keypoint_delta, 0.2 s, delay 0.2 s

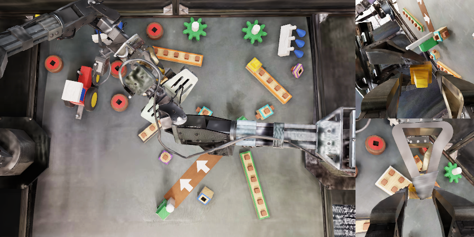R -41 714 194, -21 72 66, 70 -36 61, 30. L -46 711 203, 71 33 -62, 4 86 51, 51. Camera 861, 0 99 12, 100 1 0

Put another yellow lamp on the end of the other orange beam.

R499490503517485521475508483 L501503498500503502500494499
